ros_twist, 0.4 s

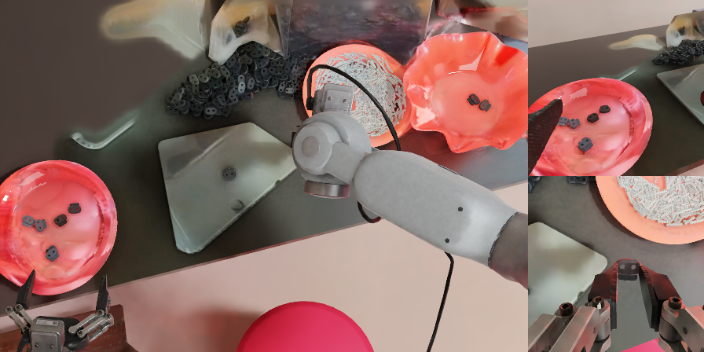R 614 -169 108, 34 -6 -94, -17 -99 0, 21. L 419 218 146, 95 -12 -28, -12 -99 1, 100. Camera 147 -53 1376, 31 -2 -95, -5 -100 0

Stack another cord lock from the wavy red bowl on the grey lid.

right_twist: {linear: {x: -0.061, y: 0.239, z: -0.113}, angular: {x: -0.01, y: 0.00, z: 0.19}}
right_gripper: {position: 0.014}
left_twist: {linear: {x: 0.000, y: 0.000, z: 0.000}, angular: {x: 0.00, y: 0.00, z: 0.00}}
left_gripper: {position: 0.100}
